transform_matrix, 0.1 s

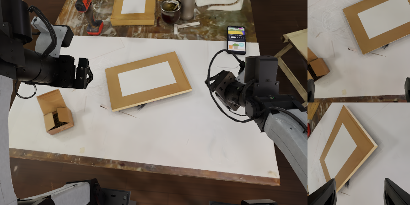R 357 -115 173, 60 44 -67, -27 -68 -68, 53. L 272 265 321, 48 -3 -88, -3 -100 1, 98. Camera 5 -3 721, 45 11 -88, 11 -99 -7
right matrix: 0.757 -0.269 0.595 0.357 -0.588 -0.678 0.441 -0.115 0.285 -0.684 -0.672 0.173; gripper: 0.053
left matrix: 0.876 -0.031 0.481 0.272 -0.021 -0.999 -0.026 0.265 0.481 0.013 -0.877 0.321; gripper: 0.098

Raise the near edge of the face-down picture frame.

right matrix: 0.735 -0.343 0.585 0.364 -0.664 -0.541 0.516 -0.085 0.140 -0.768 -0.625 0.144; gripper: 0.049
